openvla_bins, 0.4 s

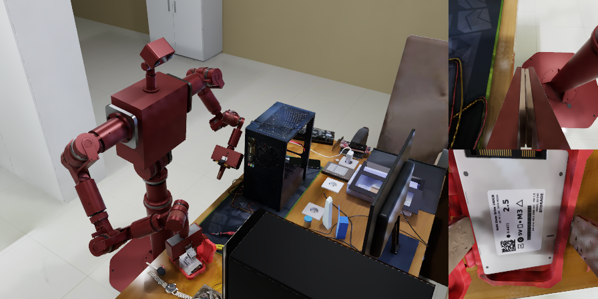R -149 432 1592, 2 81 58, -76 39 -52, 74. L -24 132 1941, -37 92 -9, -85 -30 43, 0. Base. Camera 1292, 0 -83 -56

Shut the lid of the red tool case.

127 129 127 128 128 128 255 128 128 128 128 128 128 0 128 128 128
